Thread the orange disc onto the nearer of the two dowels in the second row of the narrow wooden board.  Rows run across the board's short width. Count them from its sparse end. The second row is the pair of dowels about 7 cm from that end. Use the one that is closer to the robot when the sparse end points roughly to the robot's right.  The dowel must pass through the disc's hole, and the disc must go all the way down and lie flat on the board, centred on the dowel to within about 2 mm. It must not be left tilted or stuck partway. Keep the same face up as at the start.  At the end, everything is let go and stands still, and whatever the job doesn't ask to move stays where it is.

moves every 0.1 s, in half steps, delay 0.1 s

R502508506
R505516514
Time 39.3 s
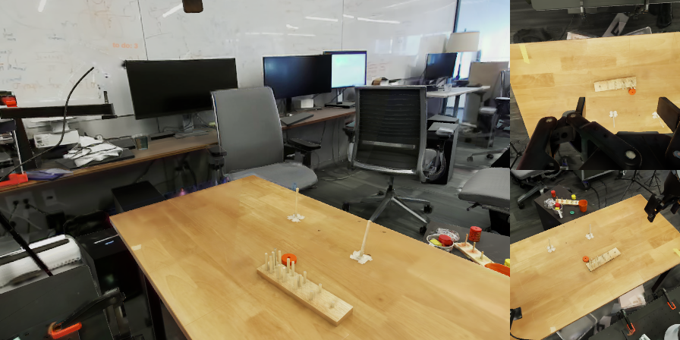C518 R492488338504600506444498583088e388422271

R512542533
R517564553500498500500
R523598581498496500495
R528620601498496502495
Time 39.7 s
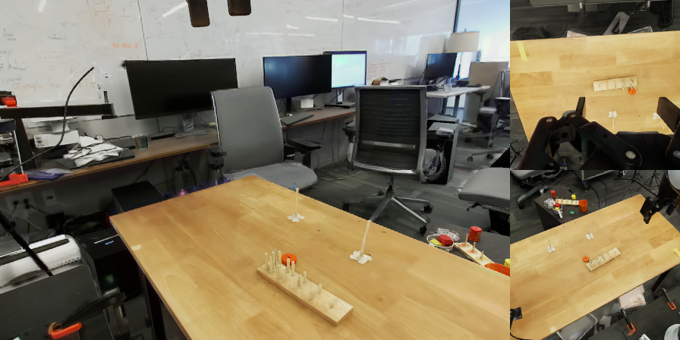C518 R494494343504600505443498582088e393420274

R533640614498496504493
R535650620
R539654622498498504495
R539654622498498504500
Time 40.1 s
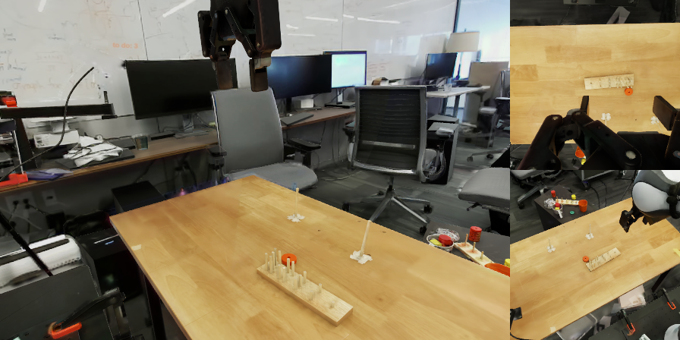C518 R499515359504600504440499580080e407416285

R539654624498498504495
R543650626498498504500
R547650625498496504495
R549652625
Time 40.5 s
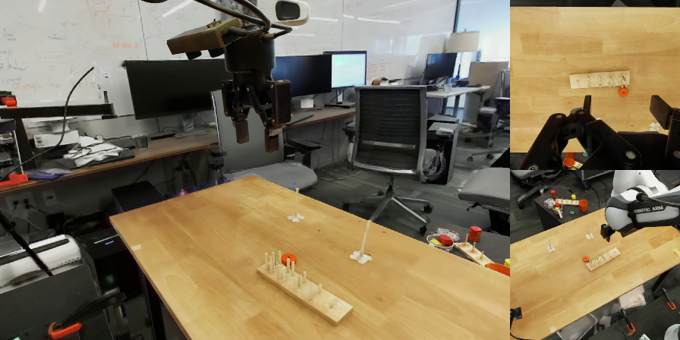C518 R502535373502600503438499579075e424415298

R551656623496496502495
R551660621
R551664619496496500495
R549668617496496500500
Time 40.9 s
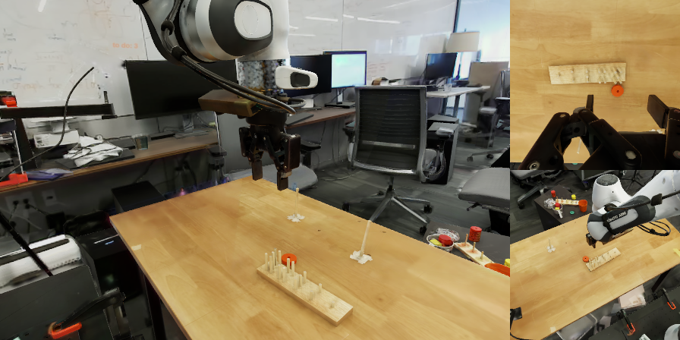C518 R508560391500600502436499577070e445425318

R546668605496496500495
R546664597
R543646576498498498500
R538626560
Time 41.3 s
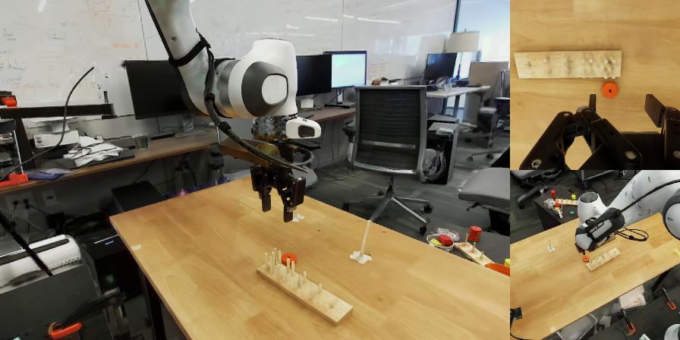C518 R511584404499600500434499575064e459439332

R532592540
R528562526
R521532519
R519512513
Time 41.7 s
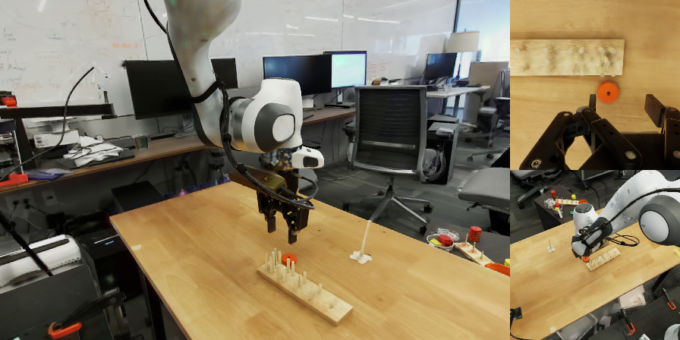C518 R513597407498600500433498575064e464450339

R515500509
R512498507
R510498503
R510498501
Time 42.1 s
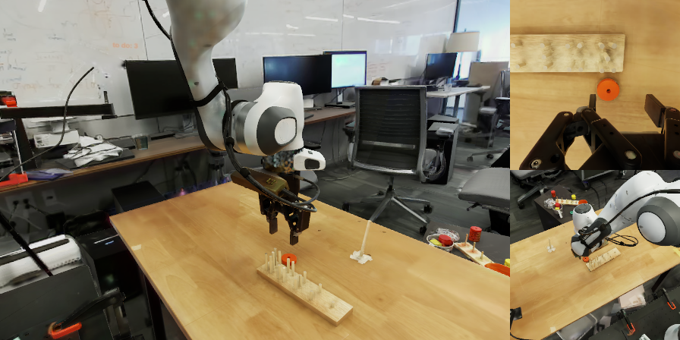C518 R514597408499600501434499575064e465451340

R508500502
R504500502
hold
hold
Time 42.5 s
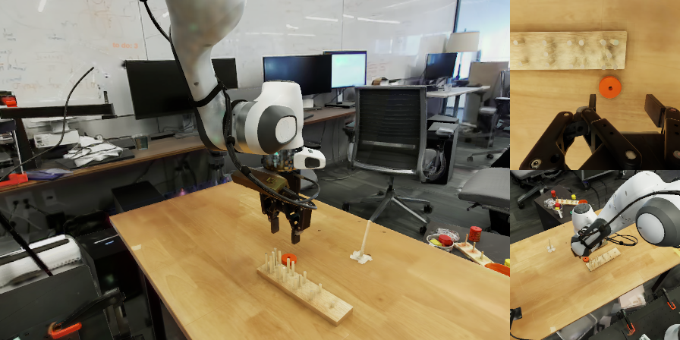C518 R515597409500600500434500575064e465451340

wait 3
R504516500
R506532500
R512562499
R514586501
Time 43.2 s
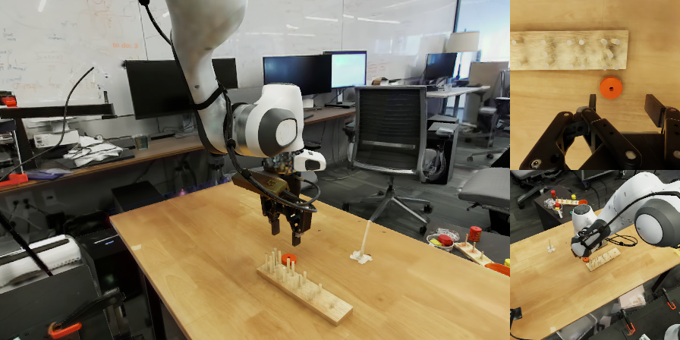C518 R515600408500600500434500575064e466454341

R512582503
R510570505
R508542506500498500495
R506520508500498500495
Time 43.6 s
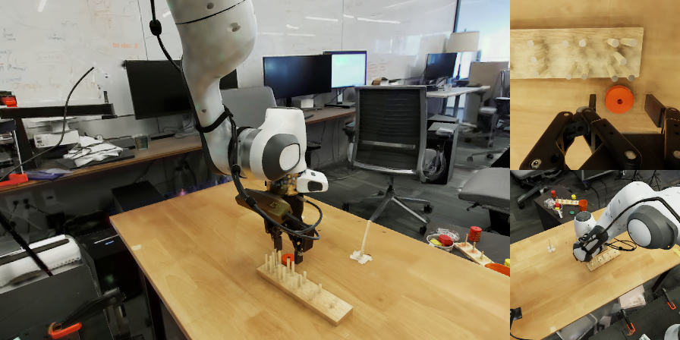C518 R516611408500600500434500575064e468461344

R504506506500498500491
R502500506500498500495
R502498502500498500460
R500498500500498502460
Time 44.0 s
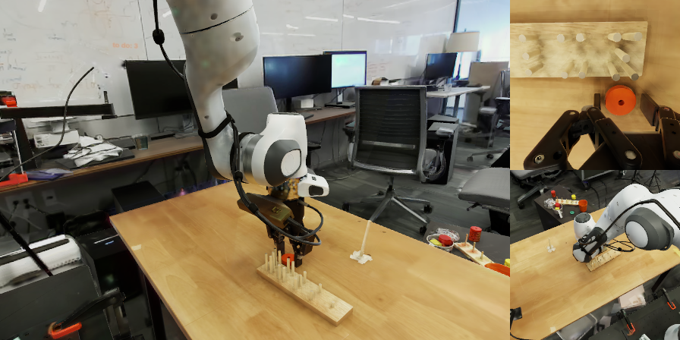C518 R517612409500600500434500575052e469463344

R500498498500498502460
R496496496500498502460
R494498494498498502464
R494498494498498502464
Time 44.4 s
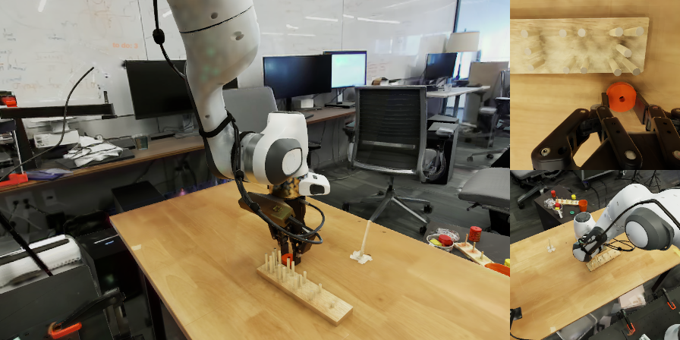C518 R518612409501600500434500575037e469462344

R494498494500498502464
R494498496
R494498496
R494498494
R494498494
R494498496
R494498496
R494498494
R494498494
R494498494
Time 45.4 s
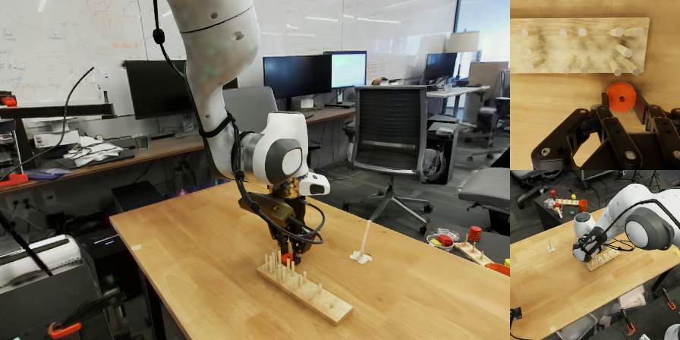C518 R518612409501600500434500575037e469462344

R494498494
R494498496
R496498496
R498498498
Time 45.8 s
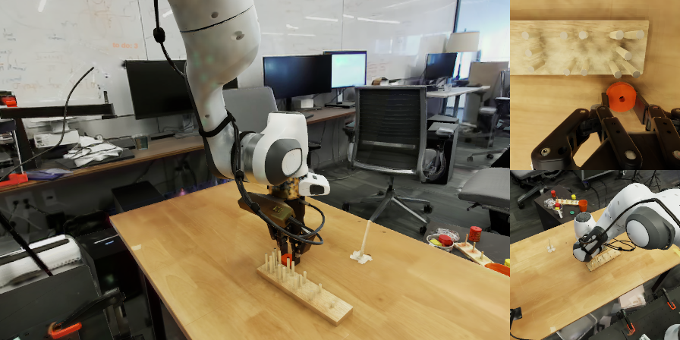C518 R517612408500600500433500575037e469462344

hold
hold
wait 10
R502486502500504500490
R502476502500506500490
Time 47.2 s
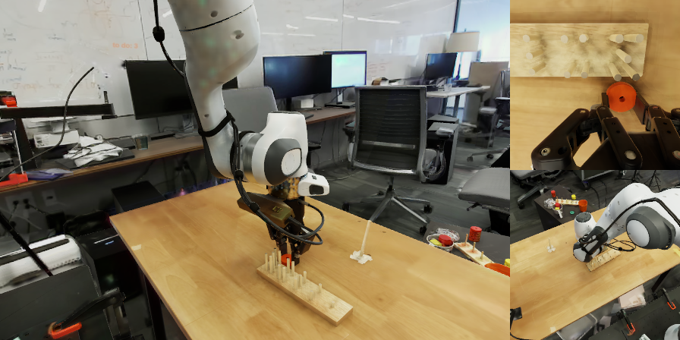C518 R517611408500600500433500575037e469461343

R504444496502512498490
R505416488504518496490
R509382455506528494490
R514360425510536491490
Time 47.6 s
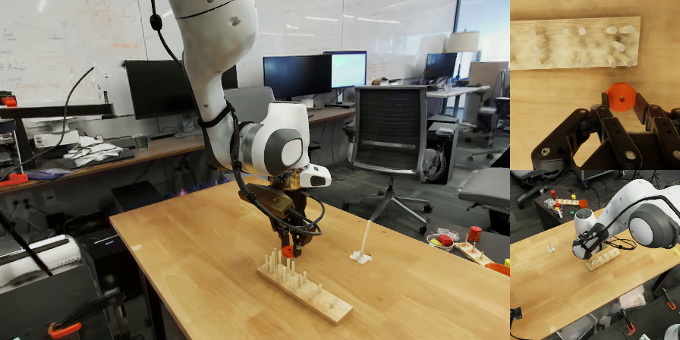C518 R519602409502600503438499579037e467455340

R519372377511540489490
R521394341513542487490
R518456325513542487490
R512508327513542489490
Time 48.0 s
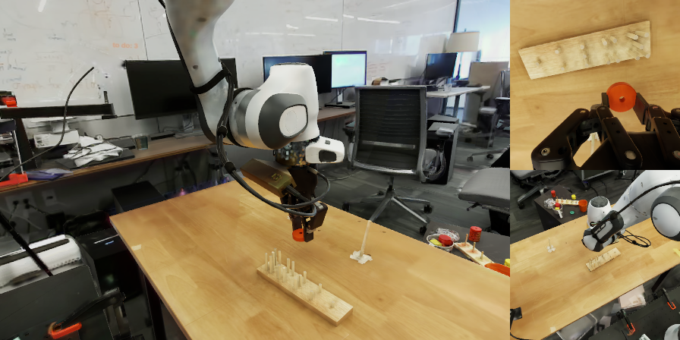C518 R525586390508599507454497589037e463442331

R502554372512536491490
R499580416512532491490
R498572466508522494490
R502562496506514494490
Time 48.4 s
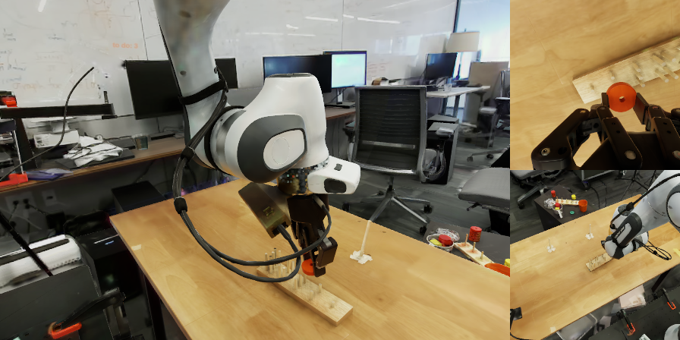C518 R525594371513599510469494595037e465439325

R507542512504508496490
R511524515504506496490
R515514515504504496490
R515508517504504496490
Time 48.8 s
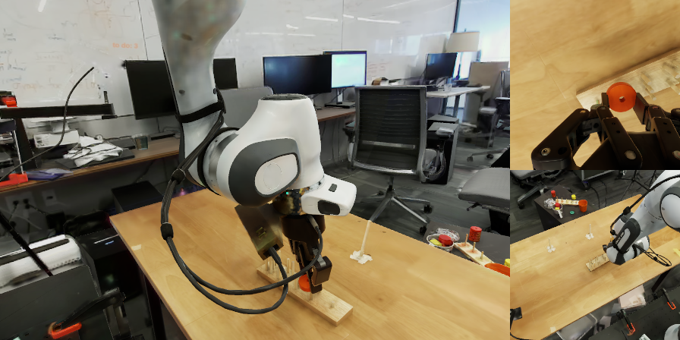C518 R524598370513599510470494595037e467442327

R515508515
R515510515
R513510513
R509510512
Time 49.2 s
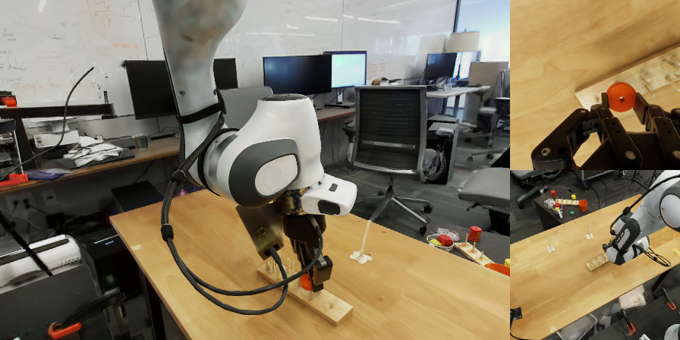C518 R525598371514598512472493596037e467443327

R506508508
R504504504
hold
hold
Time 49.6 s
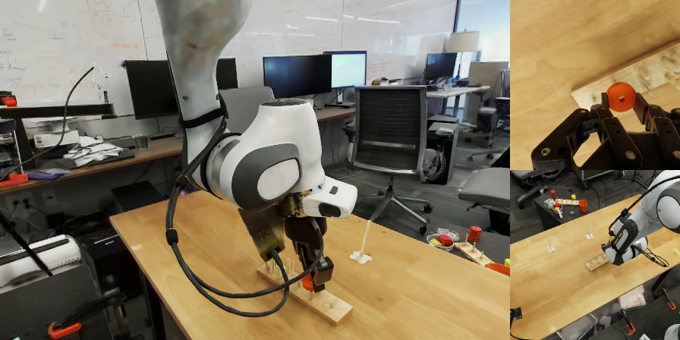C518 R526599373515598512472493596037e468444328

hold
hold
hold
R496498498
R496498500
R498498498
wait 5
R498498498
R498498498
R496500498
R496502498
R494504496
R494506496
R494508496
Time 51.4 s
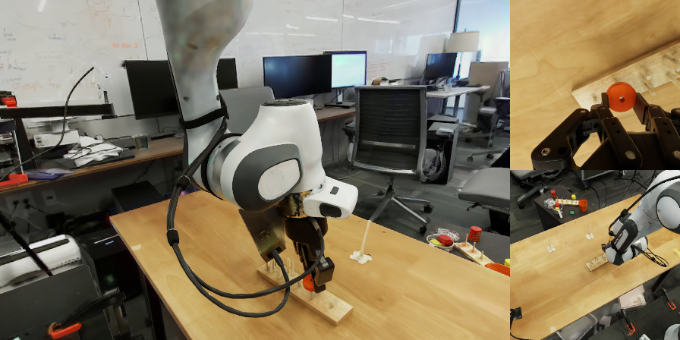C518 R526600372515598512472493596037e468444328

R494508496
R496508498
R496508498
R498510500
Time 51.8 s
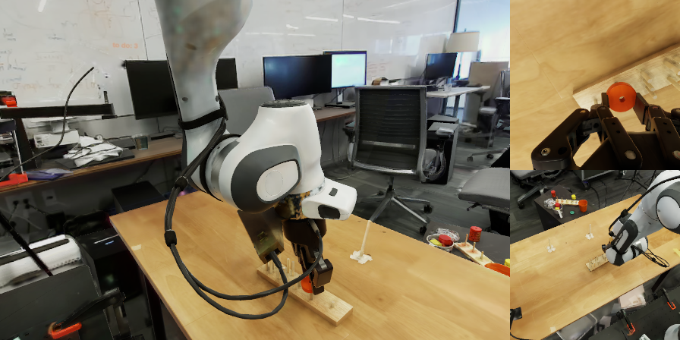C518 R525600372515598511472493596037e468444328

R498510500
R498510500
R498510500
R500508500
R500508502
R500508502
R500508502
R500508500
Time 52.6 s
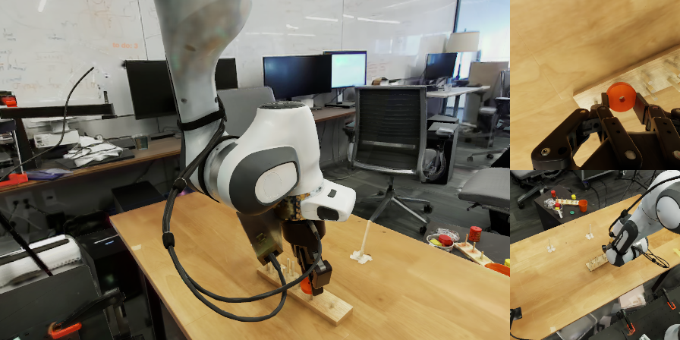C518 R525601372515598512472493596037e468444328

R500504502
hold
hold
hold
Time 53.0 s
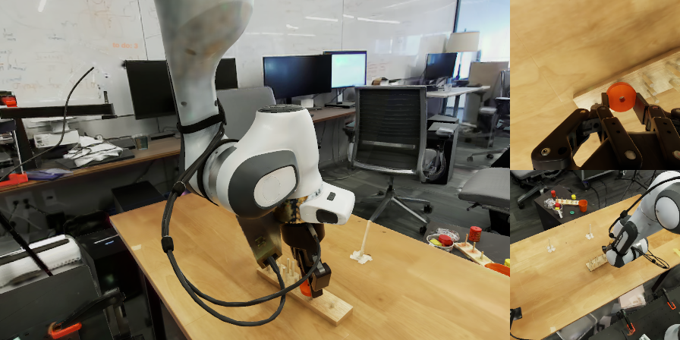C518 R525601372515598512472493596037e469445329

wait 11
R500506498
R502516500
R502524502
R504530502
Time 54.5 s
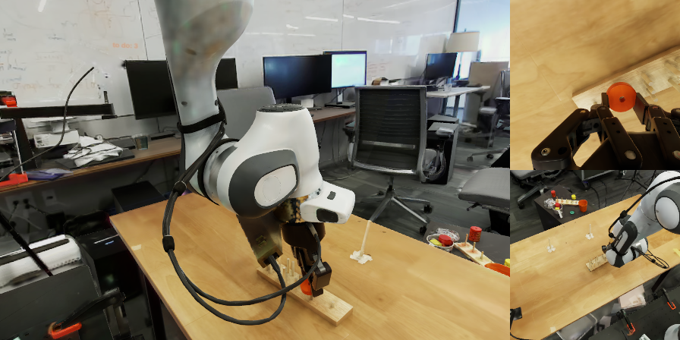C518 R525602372515598512472493596037e469445329

R508530506
R510526507
R513520509
R513518509
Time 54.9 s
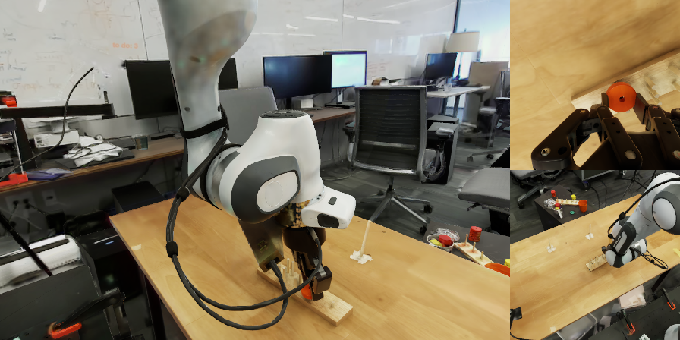C518 R525604372515598512472493596037e470447330

R510520507
R510518507498500502490
R508520506492500508490
R506520504487500515490
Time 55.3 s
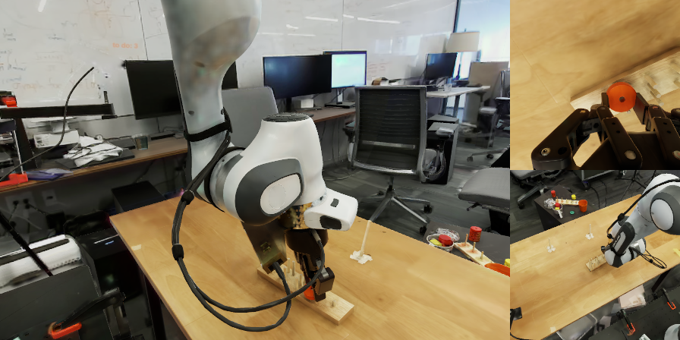C518 R527605373514598511472493596037e471449331

R500522498483500521490
R498524496483500521490
R498524494487500517490
R494526492489500515490
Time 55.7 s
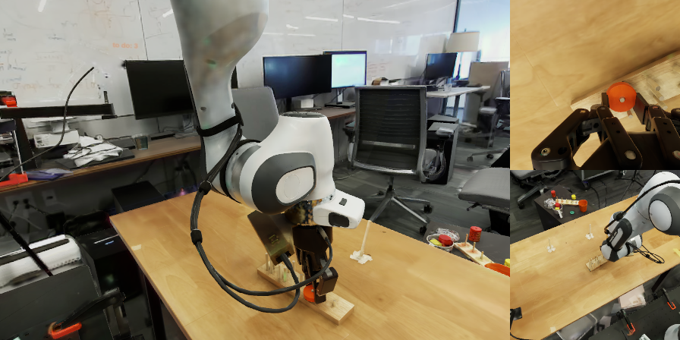C518 R527607373505600504473498596037e471450331

R491528490491500513490
R491526490493500510490
R494522492494500508490
R494522494496500506490
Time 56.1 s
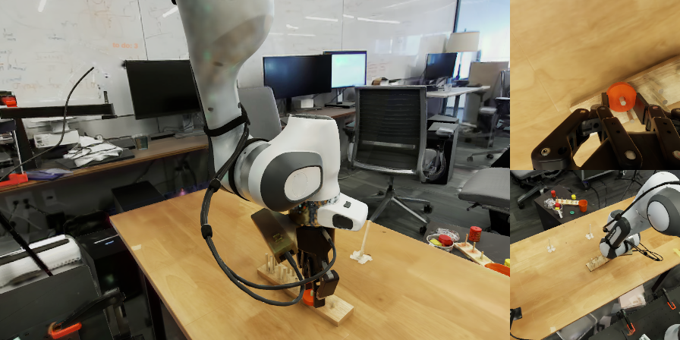C518 R526608372501600501473500596037e472451332

R494522494496498506490
R494522494
R494520494
R494520494
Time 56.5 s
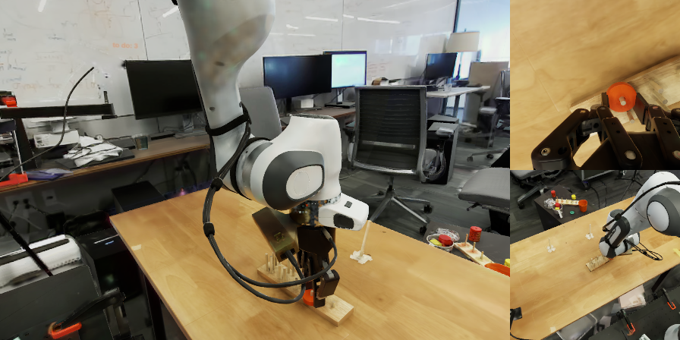C518 R526608372501600500473500596037e472451332

R500500500500500500490
hold
hold
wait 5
R500500500500500500514
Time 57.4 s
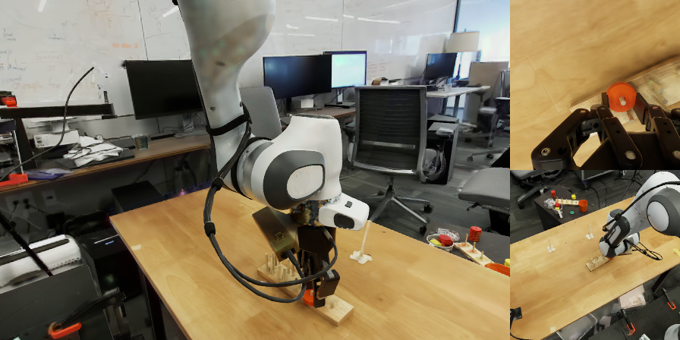C518 R526608372501600500473500596037e472451332

R500500500500500500510
R500500500500500500510
hold
hold
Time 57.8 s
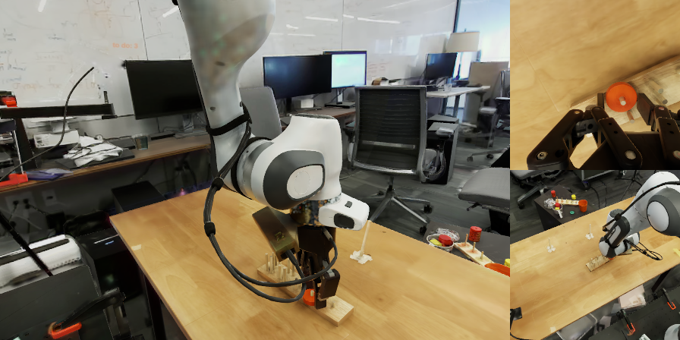C518 R526608372501600500473500596047e472451332

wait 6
R500492500
R500484500
R500456500
R500428500
R498400498
R492380492
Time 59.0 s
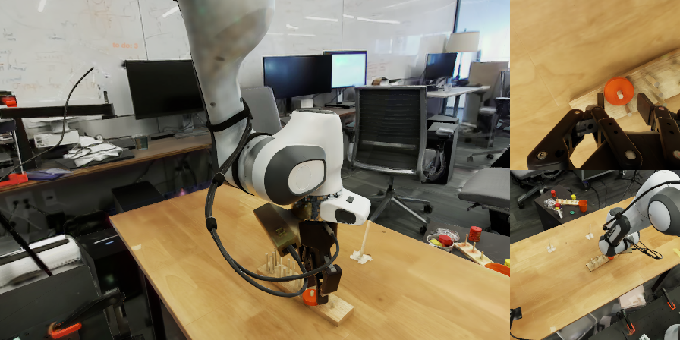C518 R528604374502600501473500596047e470448330

R485386489498500502508
R479398485498500502508
R477430483498500502506
R475458481
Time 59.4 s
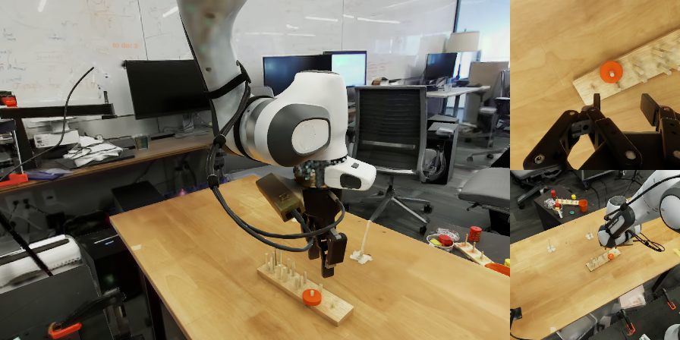C518 R529590374502600501473500596055e465441327

R477478481
R479488483
R483488485
R487486487
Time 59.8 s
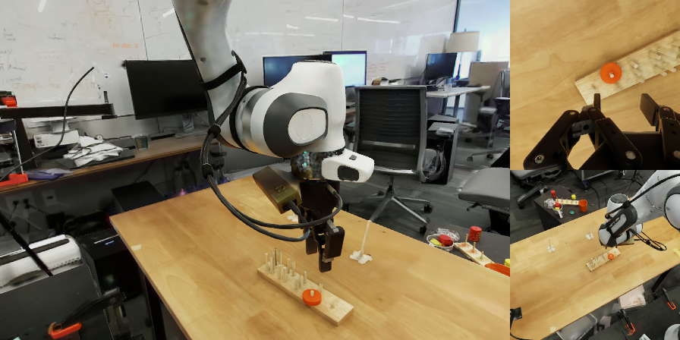C518 R527589374501600501473500596055e464438326

R489486491
R492486492
R494490496
R498496498
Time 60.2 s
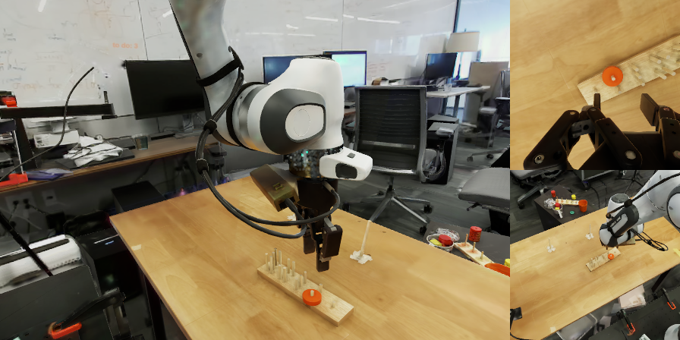C518 R526587372501600500473500596055e463437325

hold
R502504500
R502504502
R502504502
R502504502
R502504502
R502504502
R502504502
R502504502
R502504502
R502504502
R502504502
R502504502
R504502502
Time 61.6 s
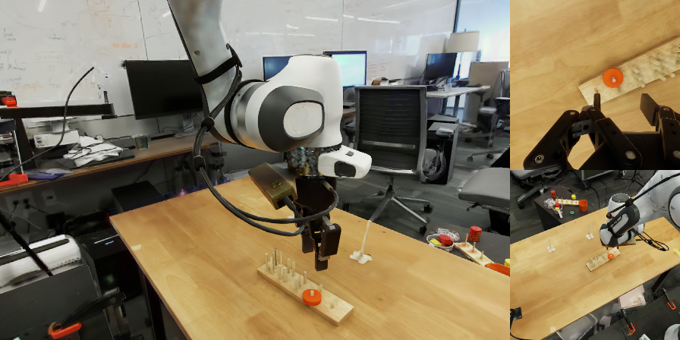C518 R525587372501600500473500596055e462436325

R504502504
R504500504
R504500504
R504500504
R504500504
hold
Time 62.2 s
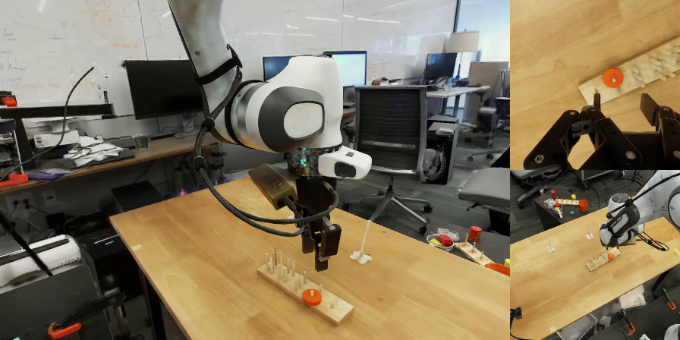C518 R526587372501600500473500596055e462437325

hold
hold
hold
hold
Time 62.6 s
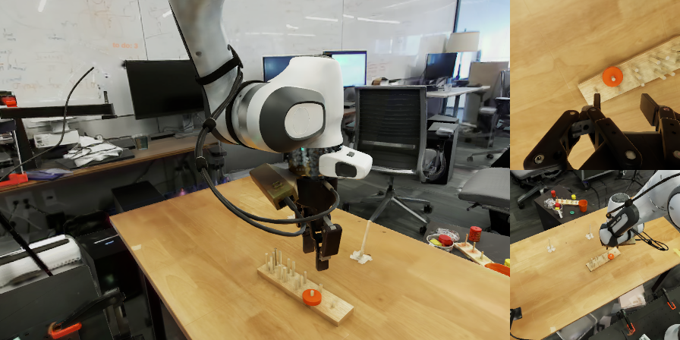C518 R526587372501600500473500596055e462437325

hold
hold
hold
hold
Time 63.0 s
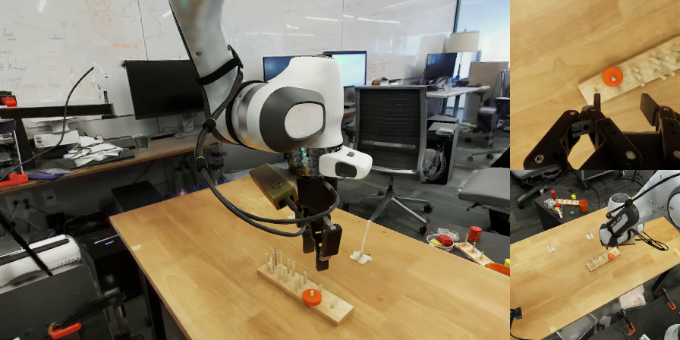C518 R526587372501600500473500596055e462437325

done
